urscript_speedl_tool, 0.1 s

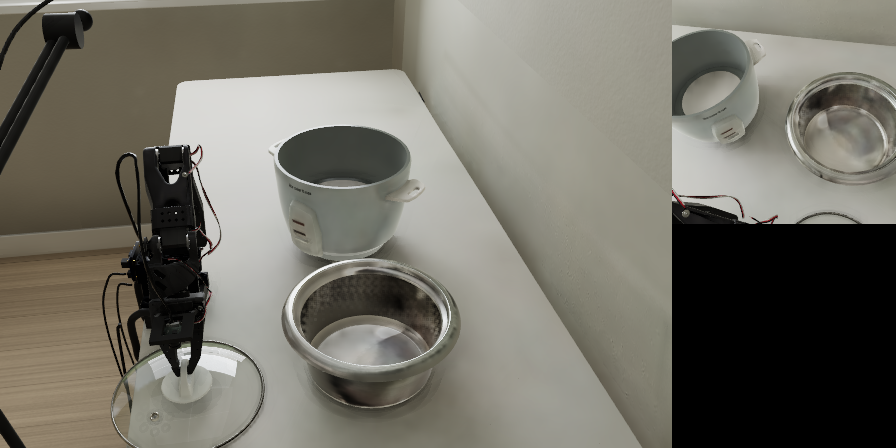R -184 609 588, 8 87 -50, -99 0 -16, 8. Camera 661, 0 56 83, 100 0 0

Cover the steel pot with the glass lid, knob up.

speedl(in_tool([0.070, -0.001, -0.142, -0.02, -0.63, -0.02]), a=5)
rq_move(255)
